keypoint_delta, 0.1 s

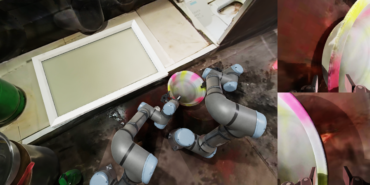R 554 1180 486, -36 93 -4, 93 36 10, 49. L 308 1177 362, 39 82 43, 54 -58 61, 48. Camera 1263, 0 94 35, 100 0 0

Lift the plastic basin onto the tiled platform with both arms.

R497504501505502499496498498 L501505502498504497503498502
